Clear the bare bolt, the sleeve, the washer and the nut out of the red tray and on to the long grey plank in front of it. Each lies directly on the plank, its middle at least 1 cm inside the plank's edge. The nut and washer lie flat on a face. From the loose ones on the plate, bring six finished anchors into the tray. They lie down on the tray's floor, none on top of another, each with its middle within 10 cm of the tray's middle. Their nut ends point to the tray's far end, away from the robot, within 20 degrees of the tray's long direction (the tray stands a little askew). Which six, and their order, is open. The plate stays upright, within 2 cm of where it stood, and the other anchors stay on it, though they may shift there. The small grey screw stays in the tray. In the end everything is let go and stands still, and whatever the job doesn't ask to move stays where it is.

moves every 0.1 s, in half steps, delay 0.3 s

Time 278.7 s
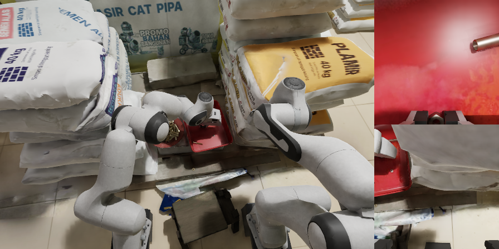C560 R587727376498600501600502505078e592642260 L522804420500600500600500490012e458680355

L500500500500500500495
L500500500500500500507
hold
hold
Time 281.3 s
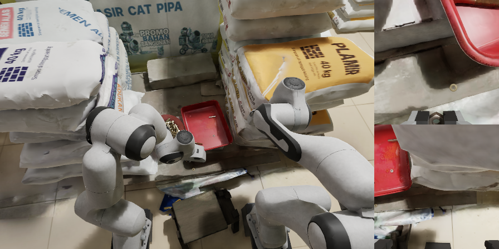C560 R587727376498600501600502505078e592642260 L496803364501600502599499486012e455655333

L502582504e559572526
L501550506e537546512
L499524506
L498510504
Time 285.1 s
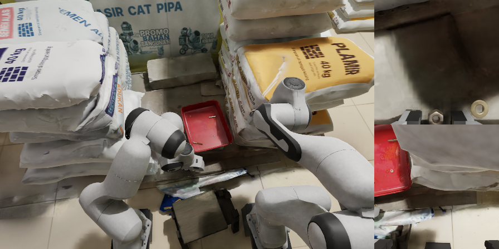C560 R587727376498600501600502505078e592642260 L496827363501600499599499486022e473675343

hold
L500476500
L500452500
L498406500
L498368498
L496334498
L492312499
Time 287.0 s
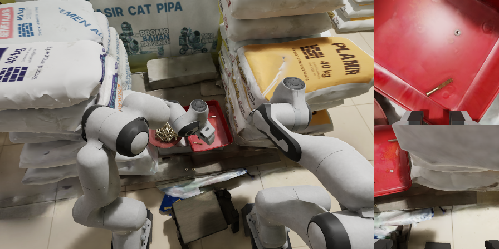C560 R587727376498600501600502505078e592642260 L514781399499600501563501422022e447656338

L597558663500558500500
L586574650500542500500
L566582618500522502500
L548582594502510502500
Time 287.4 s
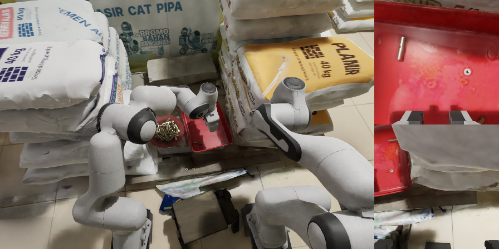C560 R587727376498600501600502505078e592642260 L527782421501600499526499404022e451671351

L527564566
L511544549504498504500
L500526538505496506500
L495516531507496505500
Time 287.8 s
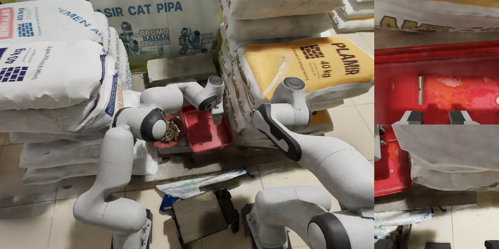C560 R587727376498600501600502505078e592642260 L536790432502600497516497401022e457686358

L495514529507498505500
L494516525507498505500
L496518521505496506500
L500516516
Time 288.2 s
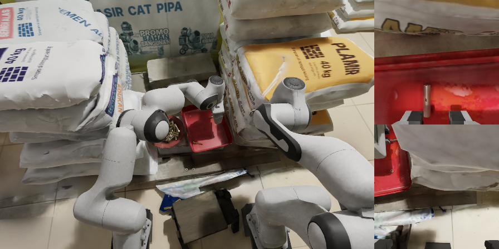C560 R587727376498600501600502505078e592642260 L537791434502600497516497401022e458691359

L503512510
L502506504
hold
L498494500
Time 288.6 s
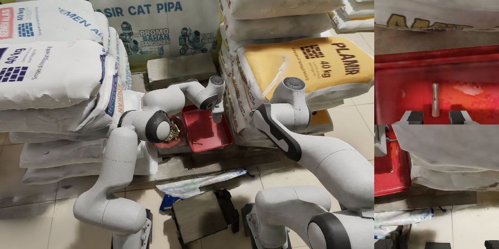C560 R587727376498600501600502505078e592642260 L536793436500600499516499401022e459693360

L498492498
L498494498
L498496496
L498496496
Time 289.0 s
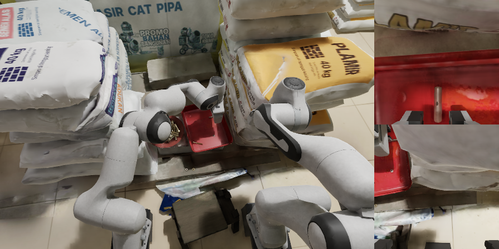C560 R587727376498600501600502505078e592642260 L537794437500600500518500402022e459694360

L498496496
L498496496
L498496496
L498496496
L498496496
L498496496
L498496496
L498496496
L498498496
L498500496
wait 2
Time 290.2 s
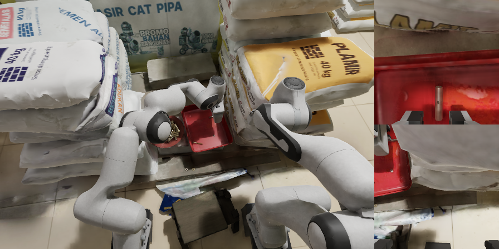C560 R587727376498600501600502505078e592642260 L537794437500600500517500402022e459694360

hold
hold
hold
hold
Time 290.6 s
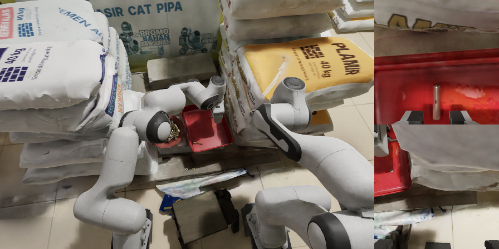C560 R587727376498600501600502505078e592642260 L536794437499600500517500402022e459693360

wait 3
L500522496500502498506
L497544494500502498506
L498554496500502498505
L498558500
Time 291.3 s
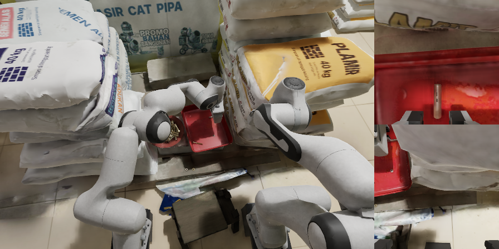C560 R587727376498600501600502505078e592642260 L536794437499600499517500402023e459694360

L503552506
L507544507
L509536509
L511530511
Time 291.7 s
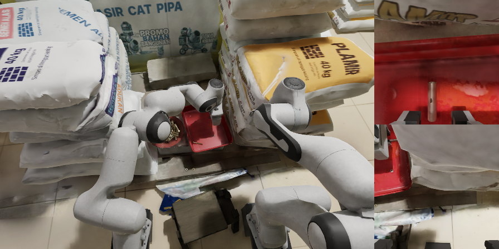C560 R587727376498600501600502505078e592642260 L534799435499600498517499401026e459694360

L511524513
L511522513
L512520515
L512520515
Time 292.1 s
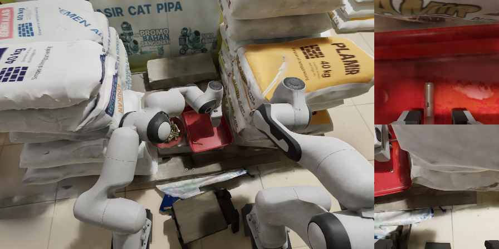C560 R587727376498600501600502505078e592642260 L534801434499600498517498401026e459696361

L512520515
L512520515
L511520513502500498495
L511514511502500498495
L509508509502500500494
L505500506502500500494
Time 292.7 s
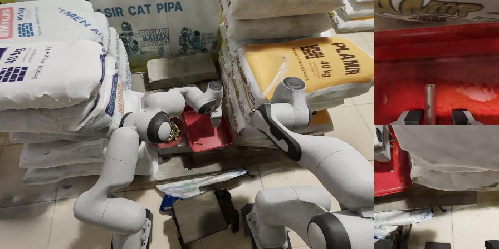C560 R587727376498600501600502505078e592642260 L535803435500600499517499401026e459697361

L500498502500500500494
L498498498500500500494
L496498496498500502495
L496498496500500502495
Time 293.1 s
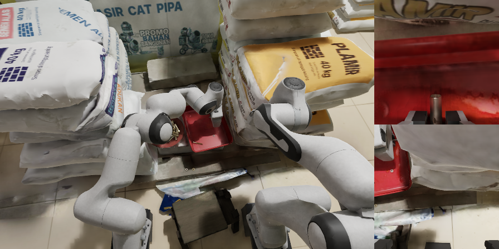C560 R587727376498600501600502505078e592642260 L536804437501600500517500401010e460700361

L496498496500500502495
L496498496498500502507
L496498496
L496498496
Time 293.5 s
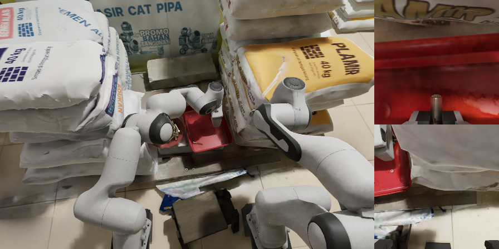C560 R587727376498600501600502505078e592642260 L536804437501600500517500401010e460700361

L496498496
L496498496
L498498496
L498498496
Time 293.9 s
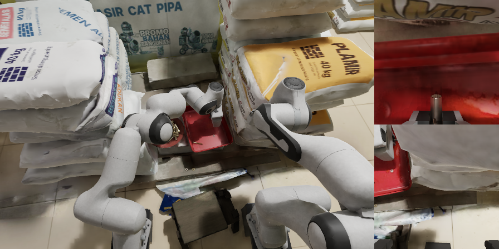C560 R587727376498600501600502505078e592642260 L536804436500600500517500401010e460700361

hold
hold
L498476498
L498456498
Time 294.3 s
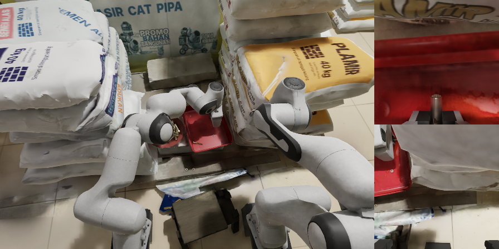C560 R587727376498600501600502505078e592642260 L536804436500600499517499401010e460699361

L493412487500494498500
L487374475502488498500
L456380426500464496500
L425400379498442496500
L397440340498428496500
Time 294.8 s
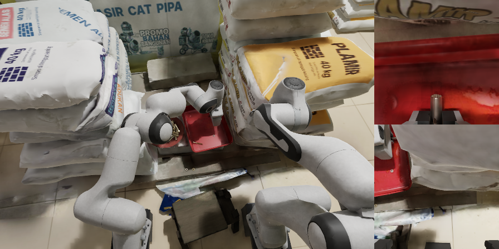C560 R587727376498600501600502505078e592642260 L536798437499600501519501402010e459694360

L381468317498420496500
L374484308498416496500
L372486310500414496500
L376482314502414496500
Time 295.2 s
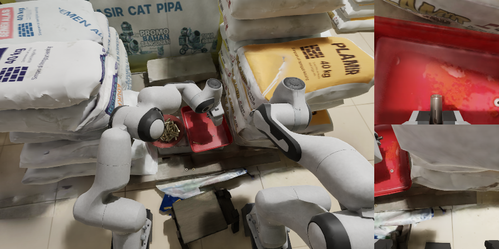C560 R587727376498600501600502505078e592642260 L527787422499600500548501413010e453676353

L381476319502414496500
L383474321504414498500
L385474325504414498500e486402361
L390492332504416498500
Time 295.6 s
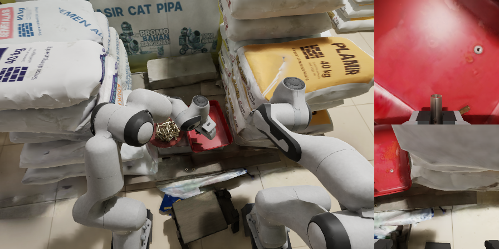C560 R587727376498600501600502505078e592642260 L510789397499600498581500442010e447658341

L395512338506418497500
L425564377506438497500
L453612414506458497500
L483650455504480496500
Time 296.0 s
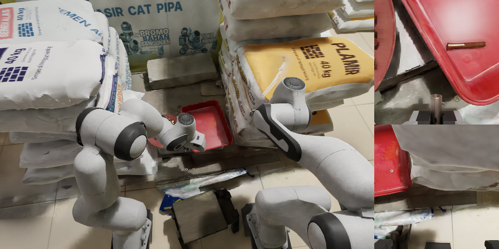C560 R587727376498600501600502505078e592642260 L495789376499600498597501476010e446649329

L504680481500492496500
L515676492
L518660500
L519620504
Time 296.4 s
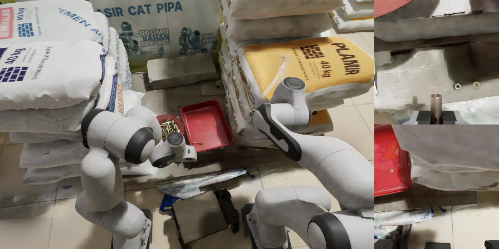C560 R587727376498600501600502505078e592642260 L485803362499600501600501500010e455653330

L519584508
L519550508
L519528506
L518520502
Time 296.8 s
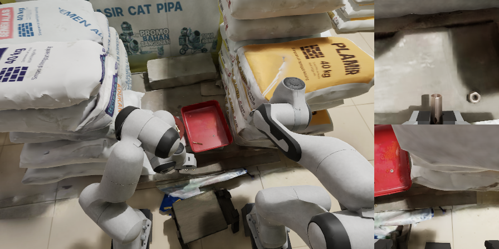C560 R587727376498600501600502505078e592642260 L484823361498600499600502499010e469668340

L516518498
L516518496
L516518496
L516518496
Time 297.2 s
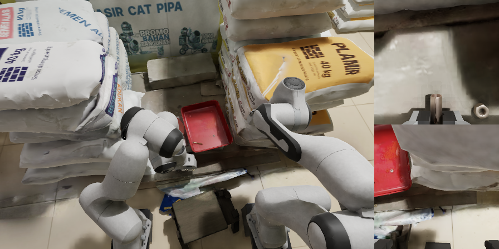C560 R587727376498600501600502505078e592642260 L485825362498600500600502499010e471672342

L516518496
L514516495
L510514495
L506508497
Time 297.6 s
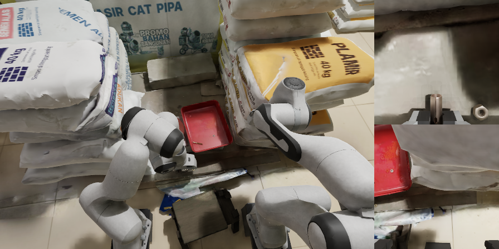C560 R587727376498600501600502505078e592642260 L485826362499600500600501499010e471673342

hold
L502496502
L500494502
L500494500
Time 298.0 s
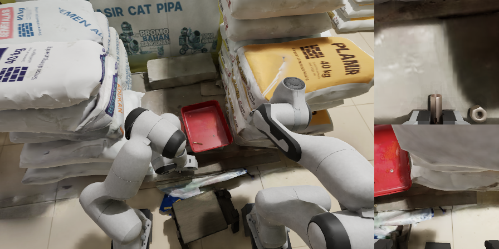C560 R587727376498600501600502505078e592642260 L487828362500600500600500499010e473675343

L500494500
L498494498
L498494498
L498494498
L498494498
L498494498
L498494498
L500494498
L498494498
L498494498
L498494498
L498494498
L498496498
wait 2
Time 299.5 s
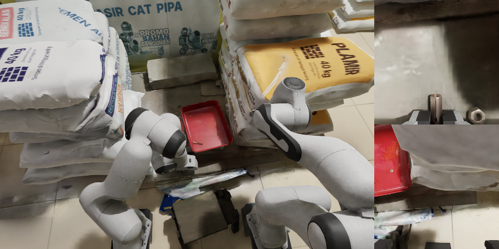C560 R587727376498600501600502505078e592642260 L487828362500600500600500499010e473675343

hold
hold
hold
L502502500500500500514
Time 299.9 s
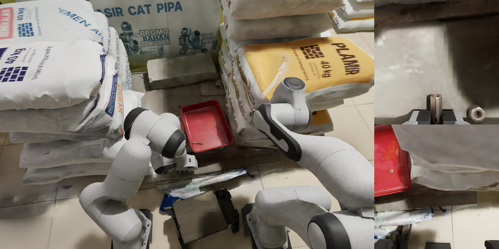C560 R587727376498600501600502505078e592642260 L486827362500600500600500499010e472675343

L502502500500500500511
L502502500500500500507
hold
hold
hold
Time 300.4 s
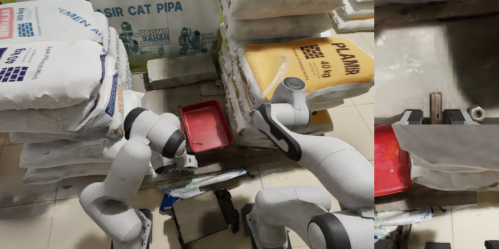C560 R587727376498600501600502505078e592642260 L487827362500600500600500499022e472675343

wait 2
L500474502
L500446502
L500394502
L498350500
L496312500500498500500
